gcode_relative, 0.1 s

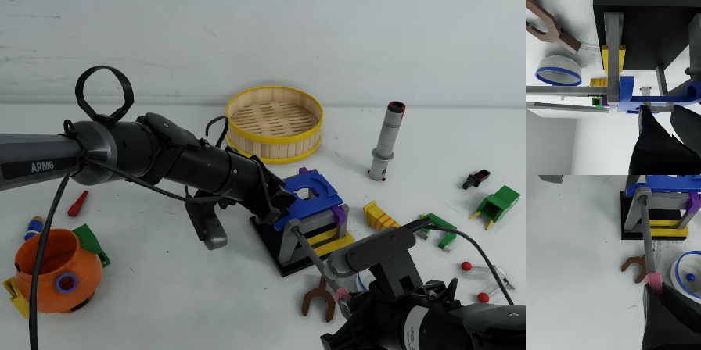R 242 -94 101, 59 27 -76, 44 -90 2, 12. L 413 -14 115, 33 -70 -64, 90 43 0, 27. Camera 14 19 515, 74 -1 -67, 0 -100 1

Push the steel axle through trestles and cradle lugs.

T1 G91 G1 X1.8 Y1.0 Z0.1 A0.0 B0.1 C0.0 S8.4
T2 G91 G1 X0.0 Y0.0 Z0.0 A0.0 B0.0 C0.0 S16.4
